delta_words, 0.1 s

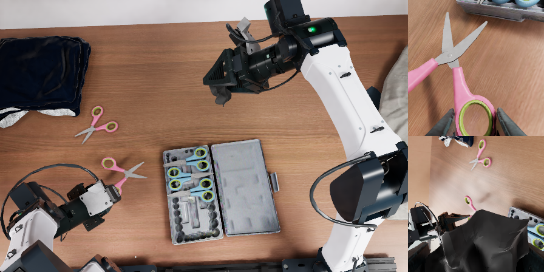R 28 626 359, -80 60 -2, 59 78 20, 68. L -232 837 167, 54 66 53, 53 22 -82, 30. Camera 896, 0 93 36, 100 0 0

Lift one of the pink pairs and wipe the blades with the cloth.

R left 2 down 4 near 4 tipnear 23 cw 16 close 40 L left 2 down 23 near 1 tipnear 7 cw 1 tipleft 1 close 30
